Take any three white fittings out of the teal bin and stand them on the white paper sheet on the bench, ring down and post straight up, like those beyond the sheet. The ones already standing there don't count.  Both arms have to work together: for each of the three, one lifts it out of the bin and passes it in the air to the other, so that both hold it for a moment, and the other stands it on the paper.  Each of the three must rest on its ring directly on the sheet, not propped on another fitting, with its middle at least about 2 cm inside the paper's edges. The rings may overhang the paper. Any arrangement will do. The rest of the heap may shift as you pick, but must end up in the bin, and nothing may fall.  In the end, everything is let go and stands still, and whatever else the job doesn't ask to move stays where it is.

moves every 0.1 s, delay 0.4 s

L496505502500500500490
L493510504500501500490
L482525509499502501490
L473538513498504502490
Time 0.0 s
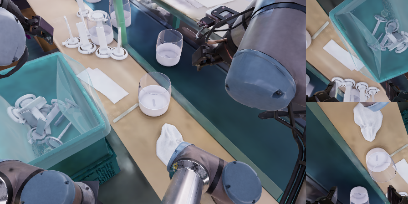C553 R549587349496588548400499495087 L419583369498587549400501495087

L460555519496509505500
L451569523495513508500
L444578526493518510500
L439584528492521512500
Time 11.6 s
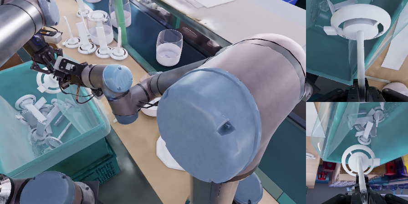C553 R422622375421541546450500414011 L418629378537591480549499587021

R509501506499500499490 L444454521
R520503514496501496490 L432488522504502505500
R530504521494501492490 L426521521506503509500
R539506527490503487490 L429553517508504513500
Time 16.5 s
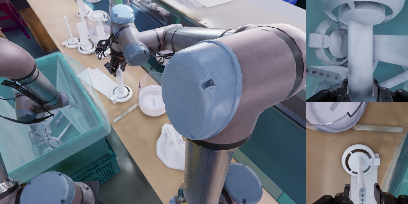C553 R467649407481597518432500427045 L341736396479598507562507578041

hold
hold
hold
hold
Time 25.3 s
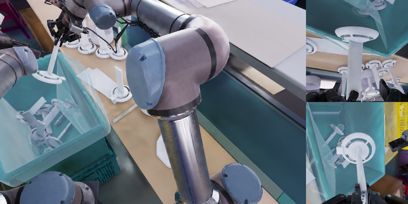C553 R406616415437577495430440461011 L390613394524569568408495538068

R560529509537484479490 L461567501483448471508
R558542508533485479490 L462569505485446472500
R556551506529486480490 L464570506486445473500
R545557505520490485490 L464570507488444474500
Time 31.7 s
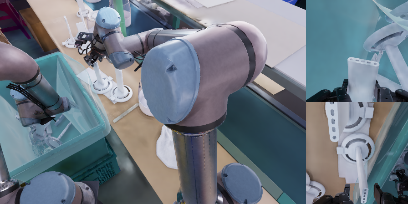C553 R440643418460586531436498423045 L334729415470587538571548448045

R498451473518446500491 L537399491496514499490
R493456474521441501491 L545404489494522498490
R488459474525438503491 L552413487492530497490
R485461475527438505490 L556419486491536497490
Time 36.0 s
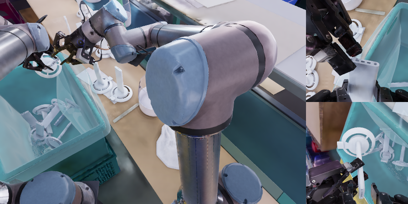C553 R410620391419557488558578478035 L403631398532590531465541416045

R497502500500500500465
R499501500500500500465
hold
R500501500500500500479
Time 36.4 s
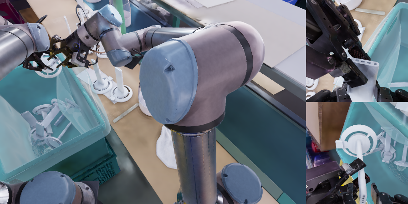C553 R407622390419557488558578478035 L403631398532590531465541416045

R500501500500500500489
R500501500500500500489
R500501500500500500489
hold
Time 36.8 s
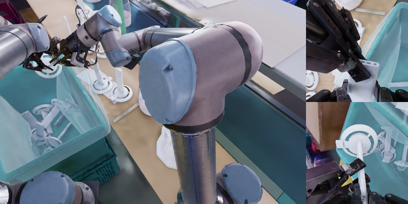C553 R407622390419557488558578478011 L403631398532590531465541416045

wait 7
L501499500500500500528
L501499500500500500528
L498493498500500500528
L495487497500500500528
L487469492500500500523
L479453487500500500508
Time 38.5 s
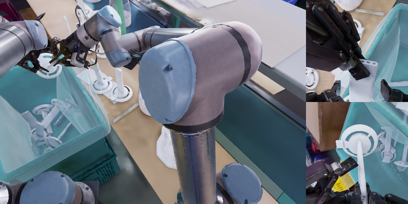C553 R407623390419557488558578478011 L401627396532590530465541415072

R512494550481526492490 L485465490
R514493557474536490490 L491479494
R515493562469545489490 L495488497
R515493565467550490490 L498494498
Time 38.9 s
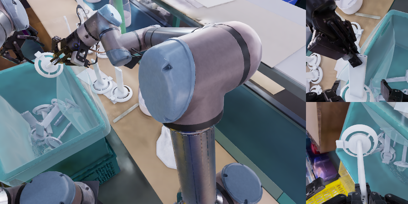C553 R408622394419558490559577473011 L395612392532590530465540415072

R516494566466554492490 L499496499
R516494567467556494490 L499497500
R516496567468558496490 L500498500
R517498567469559498490
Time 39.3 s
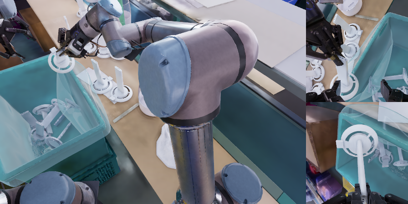C553 R411621408423564501551562441011 L393607391532590530466540415072

R517503566470560501490
R517508565472560503490
R515520560474561506490
R514530555476560508490
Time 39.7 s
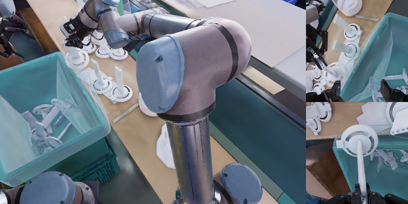C553 R414620423432571517518539410011 L392606390532590530465541415072

R509542540480553508490
R506550527485545508490
R504548515490531506490
R502543508494520504490
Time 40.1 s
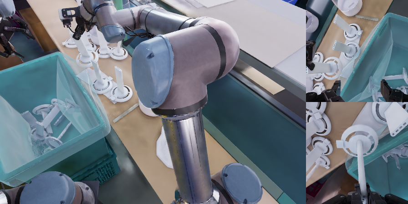C553 R418623439443576532470516406011 L392606390532590530465541415072

R501531503496511503490
R500519501498506502490
R500511500
R500506500
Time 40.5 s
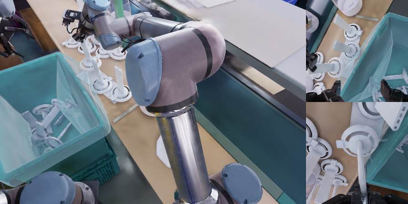C553 R420635445451577541437502422011 L392606390532590530465541416072

R500503500
hold
hold
hold
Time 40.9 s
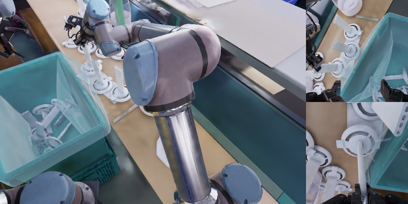C553 R420639445452577542435500424011 L392606390532590530465541415072

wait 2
R499505499
R498510498
R498517498
R498522498501500500490
R499522499
R499520499
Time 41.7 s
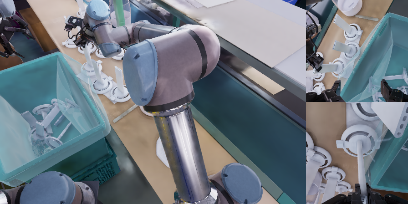C553 R420640445452577542434500425011 L392606390532590530465541415072

R500514500
R500509500
R500504500500500500534
R500502500500500500534
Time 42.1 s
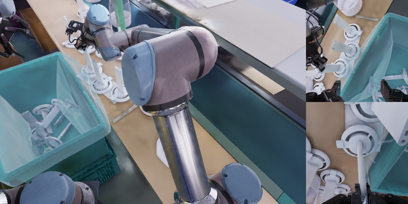C553 R419645445452576543434501425011 L392606390532590530465541415072

R500501500500500500534
R500500500500500500534
R502496498500500499524
R505493496500500499507
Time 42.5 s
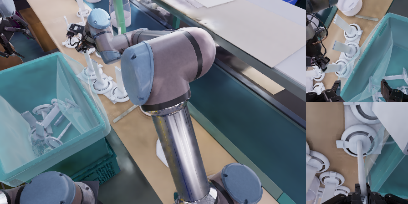C553 R419647445452576543434501425011 L392606390532590530465541415072

R512482490
R518470484
R526455477
R534445471
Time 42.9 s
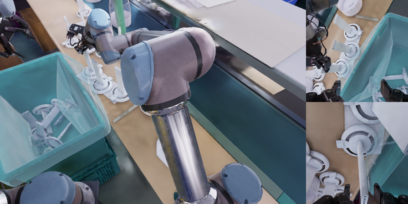C553 R419647445452577543434501425045 L392606390532590530465541415072

R535442470
R534444470
R528454475
R522464481
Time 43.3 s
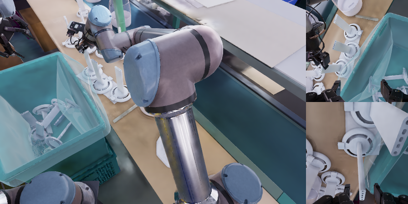C553 R424640440452577543434501425045 L392607390532590530465541415072

R514476487
R509485493
R505491496
R503494498
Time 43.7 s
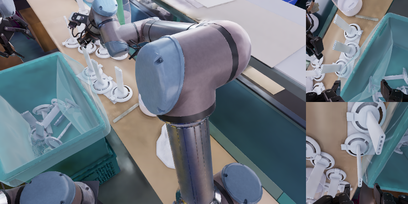C553 R431628434452577543434501425045 L392606390532590530465541415072

R502496499
R501496500
R501497500
R501498500
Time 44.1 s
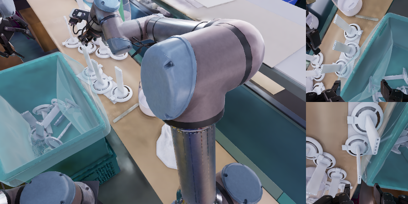C553 R433625432452577543434501425045 L392606390532590530465541415072

hold
hold
hold
hold
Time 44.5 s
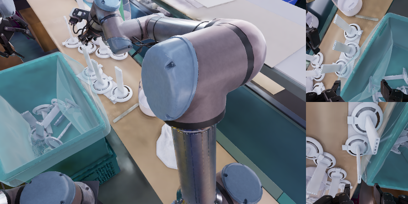C553 R434624432452577543434501425045 L392606390532590530465541415072

hold
hold
hold
hold
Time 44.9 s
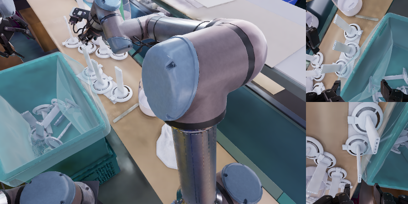C553 R434624432452577543434501425045 L392606390532590530465541415072

hold
hold
hold
hold
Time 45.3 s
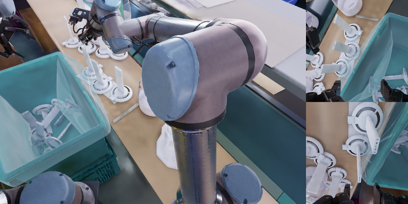C553 R434624432452577543434501425045 L392606390532590530465541415072

hold
hold
hold
hold
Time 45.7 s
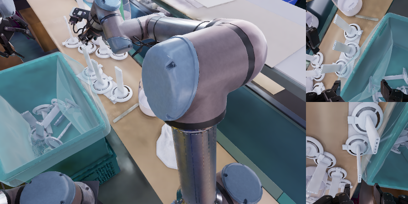C553 R434624432452577543434501425045 L392606390532590530465541415072

done
